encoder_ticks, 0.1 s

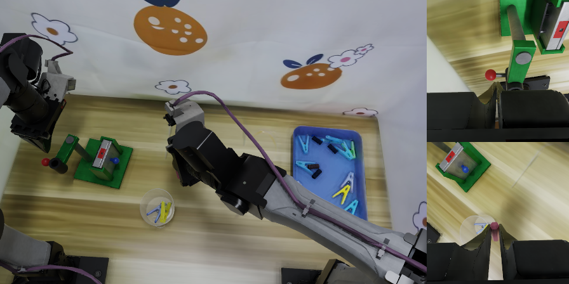R joints 58 87 70 -23 5 24, 229 45 185, 48 58 -65, 59 -77 -25, 11. L joints 4 97 88 -83 0 16, 258 339 165, -4 0 -100, -21 -98 1, 0. Camera 8 -34 862, 37 1 -93, 5 -100 1
2703,3043,2841,1783,2110,2318,11,2097,3148,3048,1099,2047,2236,0

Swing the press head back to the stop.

2716,2998,2757,1917,2101,2221,0,2107,3130,2984,1169,2053,2238,0
